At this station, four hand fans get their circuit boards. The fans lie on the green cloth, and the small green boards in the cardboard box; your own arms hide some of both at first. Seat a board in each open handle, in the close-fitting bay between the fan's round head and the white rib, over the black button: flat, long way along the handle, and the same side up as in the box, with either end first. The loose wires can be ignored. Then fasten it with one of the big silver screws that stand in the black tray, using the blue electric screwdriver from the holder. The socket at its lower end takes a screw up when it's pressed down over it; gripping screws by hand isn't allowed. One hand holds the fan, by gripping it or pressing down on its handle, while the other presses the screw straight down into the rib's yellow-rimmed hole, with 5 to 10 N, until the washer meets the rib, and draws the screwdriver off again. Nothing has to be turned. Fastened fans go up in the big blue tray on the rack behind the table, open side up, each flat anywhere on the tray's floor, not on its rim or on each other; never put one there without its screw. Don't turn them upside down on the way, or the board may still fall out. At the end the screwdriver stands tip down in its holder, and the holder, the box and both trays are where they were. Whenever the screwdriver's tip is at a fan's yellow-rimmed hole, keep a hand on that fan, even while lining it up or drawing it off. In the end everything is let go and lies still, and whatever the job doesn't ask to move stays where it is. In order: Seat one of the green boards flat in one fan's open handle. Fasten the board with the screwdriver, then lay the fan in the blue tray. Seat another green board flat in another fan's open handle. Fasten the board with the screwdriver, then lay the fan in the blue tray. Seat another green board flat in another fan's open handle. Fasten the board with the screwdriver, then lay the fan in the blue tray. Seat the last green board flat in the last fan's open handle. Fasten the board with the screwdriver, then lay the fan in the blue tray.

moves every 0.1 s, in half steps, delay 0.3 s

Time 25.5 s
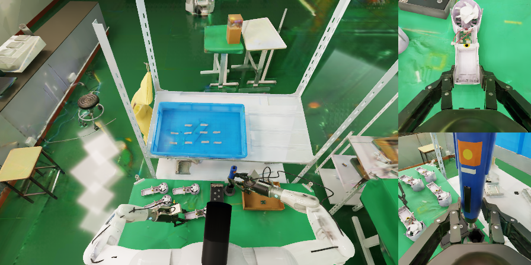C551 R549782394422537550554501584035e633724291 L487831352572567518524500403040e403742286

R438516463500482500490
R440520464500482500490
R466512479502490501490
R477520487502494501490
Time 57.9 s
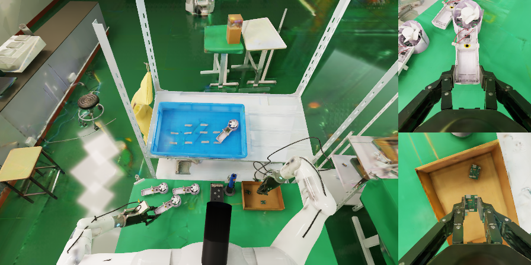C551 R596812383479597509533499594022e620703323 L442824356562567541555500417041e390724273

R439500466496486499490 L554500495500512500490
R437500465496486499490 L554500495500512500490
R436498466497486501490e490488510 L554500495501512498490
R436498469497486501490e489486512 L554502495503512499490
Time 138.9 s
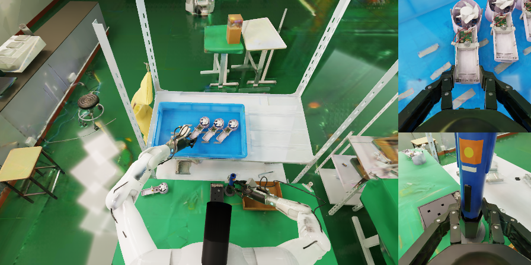C551 R553810396424537553558501582034e622740297 L493759450544553572582508444040e421713331

R500500500500502500514 L500502500500498500521
R500500500500502500511 L500502500502498501521
R503500499500500500510 L500500500502500501518
R506506499 L497502501500500500505
hold
R498502496
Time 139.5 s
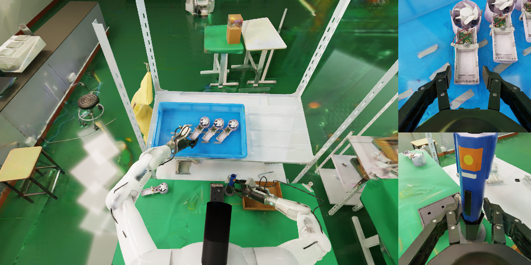C551 R553809396424537554558500581043e622740296 L493759450544553573582509444057e421714331

R499502497
R510502492 L496470492
R519502489 L493444486
R523502487 L488422485
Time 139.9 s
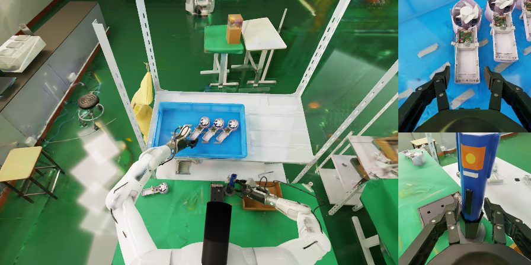C551 R553809396424537554558500582045e622740297 L493759450544553573582508444059e421713330

R523498487 L488424482500502500500
R522498486 L482434473499506497500
R523500487 L478438465498508496500
R522500486 L467460453496506495500
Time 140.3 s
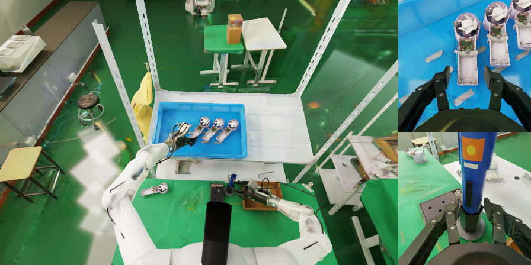C551 R556810394424537553558500582045e623739296 L491749447544553572582509444059e419708330

R522498486 L467468446497508493500
R522498489 L461488440497508493500
R524500490 L459494439498508492500
R524500490497500498500 L461500437498508492500
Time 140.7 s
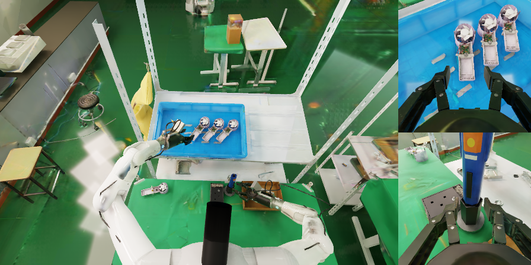C551 R559810391424537553558500582045e624739294 L487739439549553569579506439059e413703326

R522496493498500496500 L458500438497506493500
R523498494497500493500 L461498437497506493500
R524502492494500491500 L461498437497506493500
R525504495493500488500 L461498437498506492500
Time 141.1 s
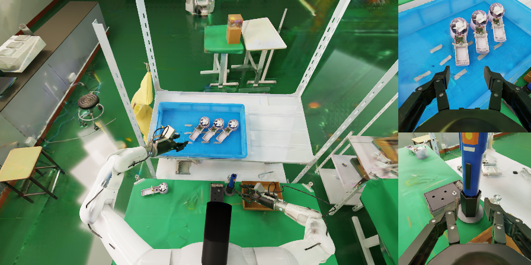C551 R564810388424538553558501582045e625737294 L479737427556551566576502435059e403705316

R524502500493498488500 L461498437500506493500
R522500503493498488500 L461500437499504494500
R519500503493498488500 L462498438497504493500
R518500505493498488500 L461500440499504494500
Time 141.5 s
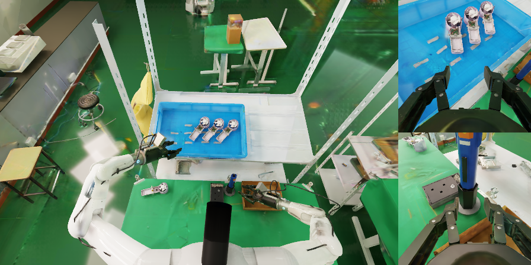C551 R568811387427545551558501582045e628733292 L471737415561548563573498431059e396707305

R518500505493498488500 L457504439499502494500
R515500506495498487500 L454512443
R515502506495498487500 L455518445498502496500
R514500507493498488500 L452530453
